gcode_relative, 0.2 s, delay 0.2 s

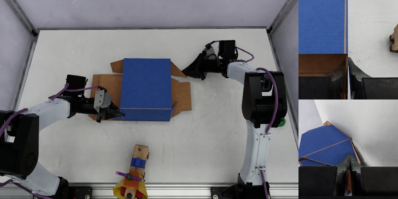R 494 -139 36, 34 82 -46, -20 -41 -89, 0. L 285 108 81, -2 -97 -25, -100 2 0, 3. Camera -25 -3 869, 42 1 -91, 0 -100 -1

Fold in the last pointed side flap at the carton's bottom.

T1 G91 G1 X-12.8 Y13.8 Z-0.6 A0.0 B-0.2 C-0.2 S0.0
T2 G91 G1 X0.0 Y0.0 Z0.0 A0.0 B0.0 C0.0 S0.0
